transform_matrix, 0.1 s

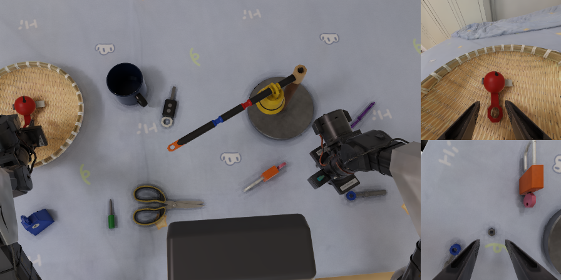R 292 -251 58, -1 0 -100, 88 48 -1, 41. L 466 465 63, 69 22 -69, 14 -97 -18, 38. Camera 168 32 1002, 23 -2 -97, -8 -100 0
right matrix: -0.483 0.876 -0.007 0.292 0.876 0.483 -0.003 -0.251 0.001 -0.008 -1.000 0.058; gripper: 0.041
left matrix: 0.715 0.137 0.685 0.466 -0.026 -0.975 0.222 0.465 0.699 -0.176 -0.693 0.063; gripper: 0.038

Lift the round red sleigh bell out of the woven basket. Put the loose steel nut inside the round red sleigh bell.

right matrix: -0.483 0.876 -0.007 0.291 0.876 0.483 -0.003 -0.252 0.001 -0.008 -1.000 0.056; gripper: 0.042
left matrix: 0.717 0.137 0.684 0.465 -0.025 -0.975 0.222 0.465 0.697 -0.176 -0.695 0.061; gripper: 0.039
